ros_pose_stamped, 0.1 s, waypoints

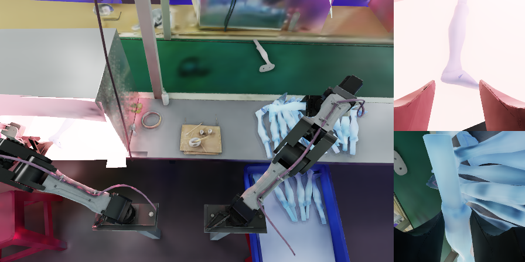R 413 -478 128, 54 -10 -84, -84 2 -54, 31. L 256 552 70, 89 -31 -34, -33 -95 1, 56. Camera -128 -36 885, 48 -1 -88, 2 -100 2
right_pose: {position: {x: 0.4126, y: -0.4780, z: 0.1282}, orientation: {x: -0.661, y: 0.693, z: -0.231, w: 0.169}}
right_gripper: {position: 0.0308}
left_pose: {position: {x: 0.2564, y: 0.5522, z: 0.0699}, orientation: {x: 0.807, y: -0.134, z: 0.567, w: 0.098}}
left_gripper: {position: 0.0562}

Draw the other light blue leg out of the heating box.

right_pose: {position: {x: 0.4235, y: -0.5276, z: 0.1220}, orientation: {x: -0.641, y: 0.708, z: -0.241, w: 0.170}}
right_gripper: {position: 0.0000}
left_pose: {position: {x: 0.2548, y: 0.5746, z: 0.0524}, orientation: {x: 0.830, y: -0.141, z: 0.531, w: 0.096}}
left_gripper: {position: 0.0557}
